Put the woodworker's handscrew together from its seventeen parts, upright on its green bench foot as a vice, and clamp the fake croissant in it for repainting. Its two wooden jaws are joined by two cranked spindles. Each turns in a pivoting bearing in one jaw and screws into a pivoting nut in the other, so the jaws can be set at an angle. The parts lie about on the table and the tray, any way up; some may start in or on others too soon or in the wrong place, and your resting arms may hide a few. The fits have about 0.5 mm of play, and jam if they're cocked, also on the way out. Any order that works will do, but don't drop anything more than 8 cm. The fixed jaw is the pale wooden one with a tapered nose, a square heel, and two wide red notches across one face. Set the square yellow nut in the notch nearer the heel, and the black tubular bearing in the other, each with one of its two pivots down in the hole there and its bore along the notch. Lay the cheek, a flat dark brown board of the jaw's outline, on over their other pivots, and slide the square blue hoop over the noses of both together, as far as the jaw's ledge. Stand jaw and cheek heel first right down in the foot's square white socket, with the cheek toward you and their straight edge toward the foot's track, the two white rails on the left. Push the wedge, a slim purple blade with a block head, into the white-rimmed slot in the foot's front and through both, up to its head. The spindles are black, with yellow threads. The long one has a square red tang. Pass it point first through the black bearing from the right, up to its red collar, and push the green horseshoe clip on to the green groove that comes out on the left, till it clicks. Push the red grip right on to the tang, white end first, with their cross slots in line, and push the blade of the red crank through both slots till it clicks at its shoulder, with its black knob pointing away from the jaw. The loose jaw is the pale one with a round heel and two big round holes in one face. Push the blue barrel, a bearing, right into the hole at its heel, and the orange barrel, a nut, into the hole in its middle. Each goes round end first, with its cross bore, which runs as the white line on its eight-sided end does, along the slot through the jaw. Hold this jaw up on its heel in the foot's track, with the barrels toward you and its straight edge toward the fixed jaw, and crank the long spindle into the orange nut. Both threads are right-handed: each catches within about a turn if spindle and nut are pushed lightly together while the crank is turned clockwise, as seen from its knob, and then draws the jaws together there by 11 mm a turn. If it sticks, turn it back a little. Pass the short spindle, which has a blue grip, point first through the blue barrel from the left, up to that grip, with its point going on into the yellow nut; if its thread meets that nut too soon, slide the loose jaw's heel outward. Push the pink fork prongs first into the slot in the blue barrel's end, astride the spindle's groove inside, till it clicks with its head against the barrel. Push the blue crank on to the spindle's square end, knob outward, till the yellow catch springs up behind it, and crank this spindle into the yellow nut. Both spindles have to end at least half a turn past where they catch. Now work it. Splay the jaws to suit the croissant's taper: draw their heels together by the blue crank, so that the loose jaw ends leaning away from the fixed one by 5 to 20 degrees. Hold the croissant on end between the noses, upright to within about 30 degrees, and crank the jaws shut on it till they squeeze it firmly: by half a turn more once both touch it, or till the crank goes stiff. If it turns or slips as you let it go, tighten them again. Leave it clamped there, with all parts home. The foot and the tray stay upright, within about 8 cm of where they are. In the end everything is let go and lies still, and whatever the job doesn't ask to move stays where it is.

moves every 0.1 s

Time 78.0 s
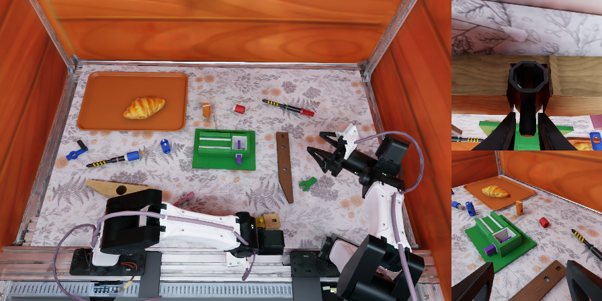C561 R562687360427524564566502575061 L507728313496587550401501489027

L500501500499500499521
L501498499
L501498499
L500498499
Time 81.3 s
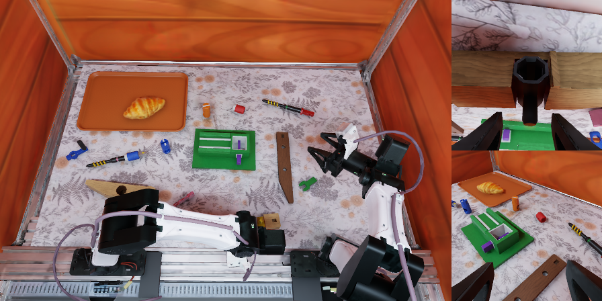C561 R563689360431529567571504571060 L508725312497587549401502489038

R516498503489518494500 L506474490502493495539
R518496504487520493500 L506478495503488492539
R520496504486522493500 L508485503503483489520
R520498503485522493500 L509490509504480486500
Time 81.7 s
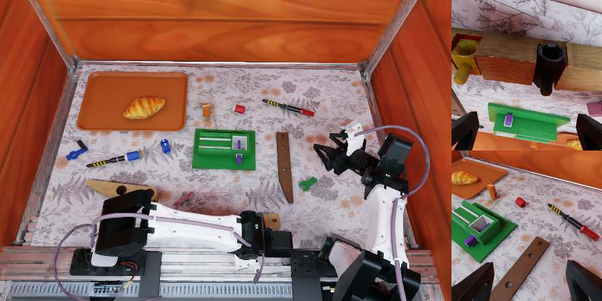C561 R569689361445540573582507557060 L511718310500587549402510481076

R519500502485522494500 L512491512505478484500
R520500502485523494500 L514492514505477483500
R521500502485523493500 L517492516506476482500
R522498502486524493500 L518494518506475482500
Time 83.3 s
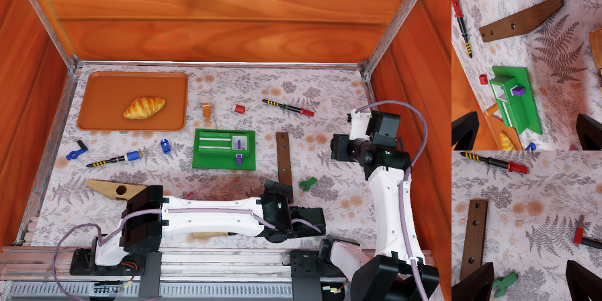C561 R584693361498578562600502499060 L532701324511575565475565429076

R500491504503501499500 L516509520505475483500
R500494503 L514513520506475483500
R501497502 L512519520505476483500
R501498502 L512524521505477481500
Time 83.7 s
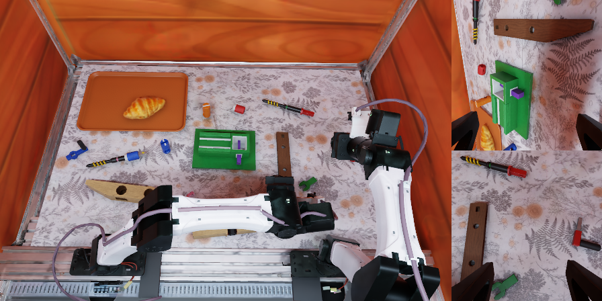C561 R584691362499577563600502499060 L536700328509572569505569428076

R501498502 L513527521505478479500
R501498502 L515529522506478478500
R500498502 L517532522506478476500
R500498502 L519535522506478476500
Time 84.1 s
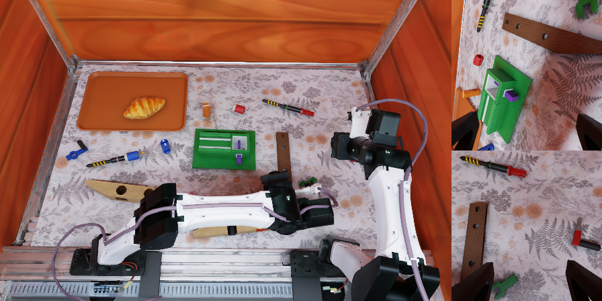C561 R584691362500577563600502499060 L538702333509569572531567433076

R500498502 L518536522506479476500
R500498502 L519536522506479475500
R500498501 L518535522507479475500
L518534522507478474500
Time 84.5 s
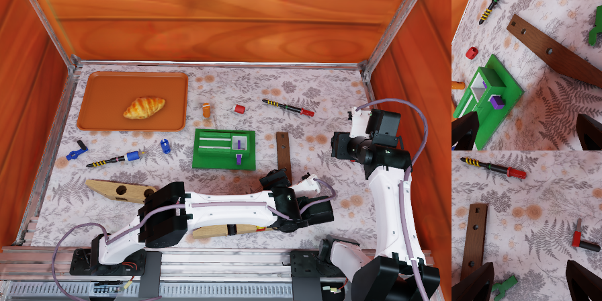C561 R584691362500577564600502499060 L541707337509565576556560442076

L517534522507478474500
L516534522506478474500
L515534523506478475500
L515533523506478474500
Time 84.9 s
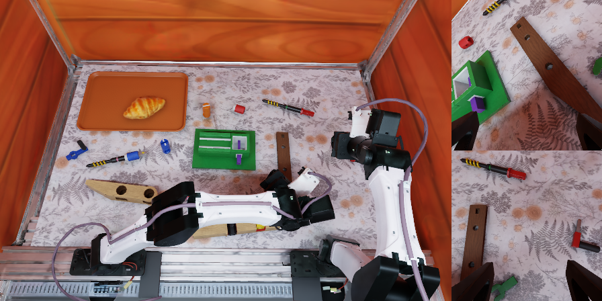C561 R584691362500577564600502499060 L544713341508561579576547456076

L516531523507478474500
L518526523507478472500
L519523523508478471500
L517523522508478471500
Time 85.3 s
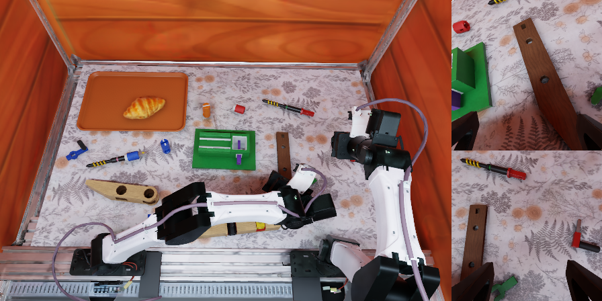C561 R584691362500577564600502499060 L547717345506558581590533470076

L515525523508478473500
L514527524507479474500
L511527525507482478500
L507526524506486484500
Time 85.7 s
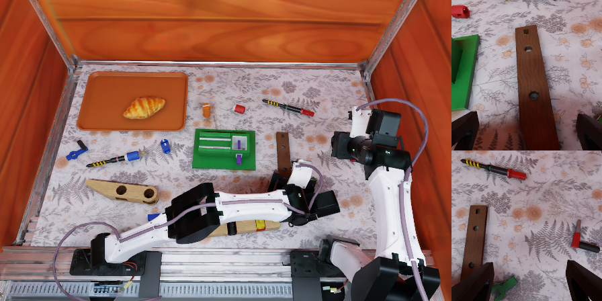C561 R584690362500577564600502499060 L551721351503554584599512489076

L505524522506490488500
L506522520505492490500
L506521516505494492500
L505522515505495494500
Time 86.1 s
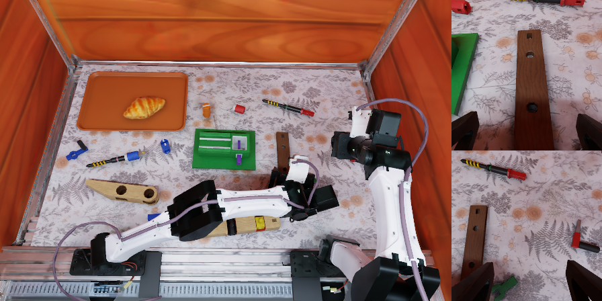C561 R584690362500577564600502499060 L551723355502553585600505494076

L505522515505496495500
L504522515504496496500
L503523516504496497500
L503523514504497498500
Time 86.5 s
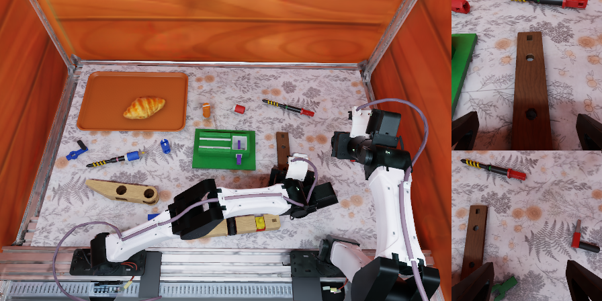C561 R584690362500577564600502499060 L551724357502553585600503495076

L504521511504497498500
L504519508504498498500
L504519507504498498500
L503519507504498498500
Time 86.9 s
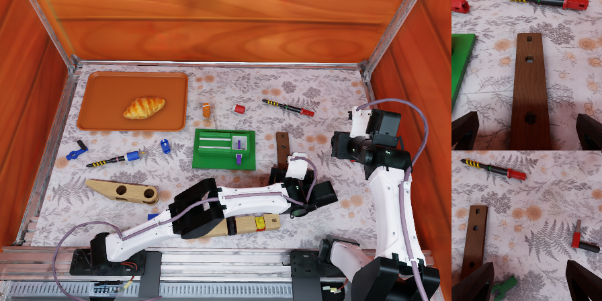C561 R584690362500577564600502499060 L552724358502552585600502496076

L503520506504498499500
L502518506503498499500
L500513505
L501503504
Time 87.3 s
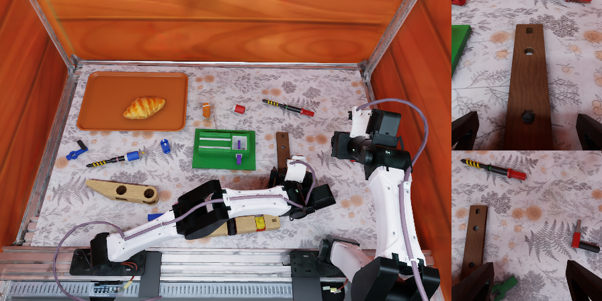C561 R584690362500577564600502499060 L552730359501551586600503497076

L501497502
L500497500
hold
hold
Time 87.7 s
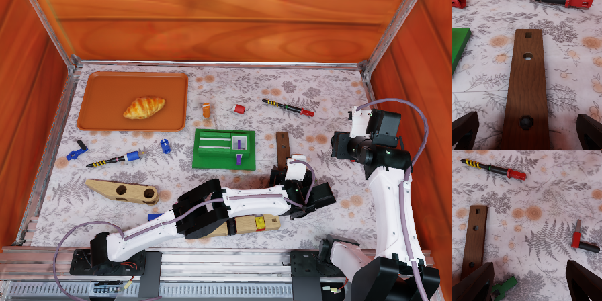C561 R584690362500577564600502499060 L552729360501550587600500498076

hold
hold
hold
hold
L500498499
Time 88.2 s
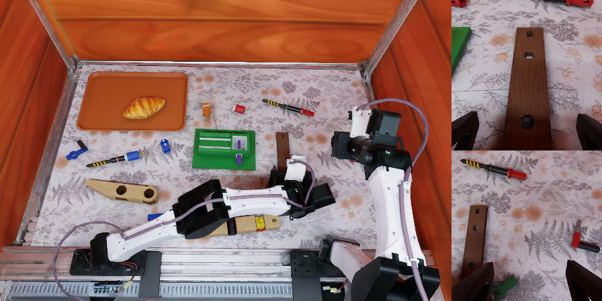C561 R584690362500577564600502499060 L552730360501550587600501498076

L500498499
L500498499
L501497499
L501497499
L500497500
L500497500
L500497500
L501497500
L501499506
L501502512
L502506518
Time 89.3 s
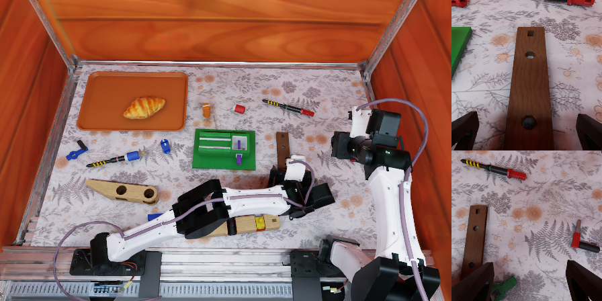C561 R584690362500577564600502499060 L552730361500550587600502499076

L503509523
L505510521501500498500
L507513518
L509516513
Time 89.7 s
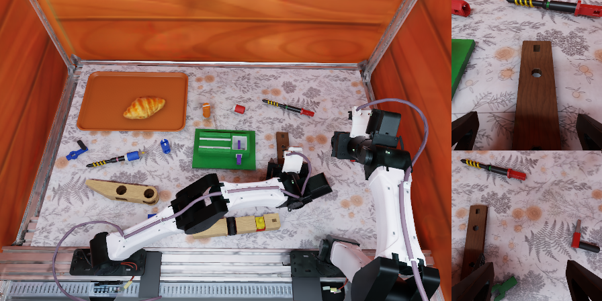C561 R584690362500577564600502499060 L550729367499549587600501500076

L509519511
L508521511
L507521510
L507520510
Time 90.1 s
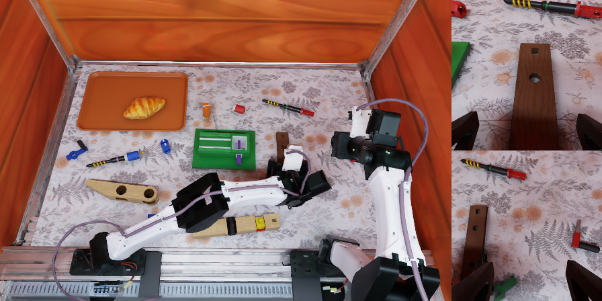C561 R584690362500577564600502499060 L551730369499548588600501500076

L507520510
L507520510
L507519508
L507518506
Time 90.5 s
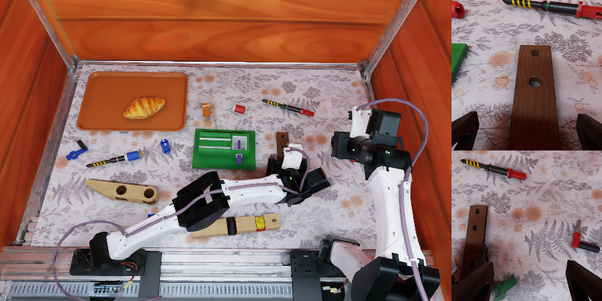C561 R584690362500577564600502499060 L551731371499548588600501500076

L507517504
L507517503
L507517503
L507517503
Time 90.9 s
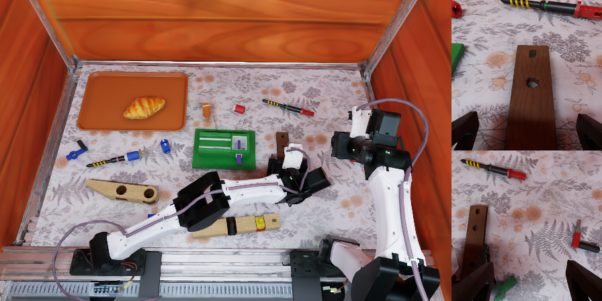C561 R584690362500577564600502499060 L552732371500548588600501500076

L504515502
L502510501
L501502501
hold
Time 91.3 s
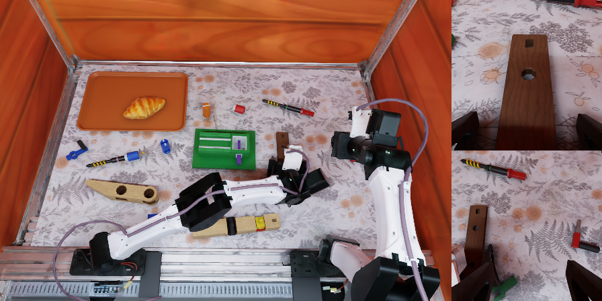C561 R584690362500577564600502499060 L553736372501549587600501499076

hold
hold
hold
hold
L500500500500500501460
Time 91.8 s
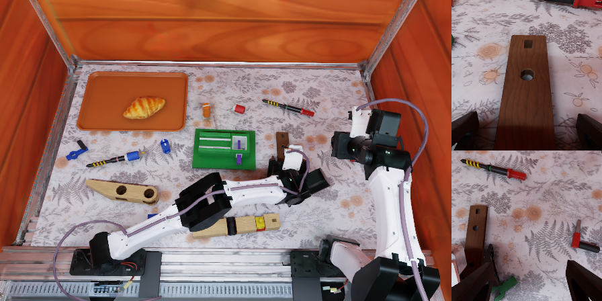C561 R584690362500577564600502499060 L553736372501549587600500499067

L500500500500500501460
L500500500500500501460
L499500500500500501460
L499500500500500501460
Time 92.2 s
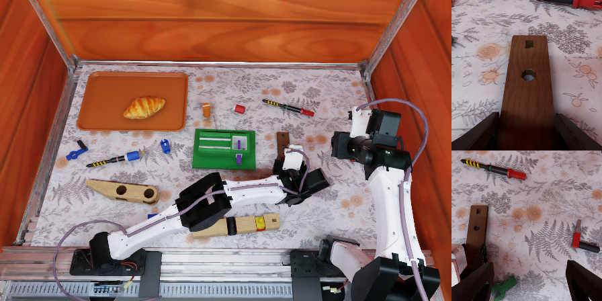C561 R584690362500577564600502499060 L553735372501549587600500498042

L499500500500500501460
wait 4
L499496499
L499491500
L499480499
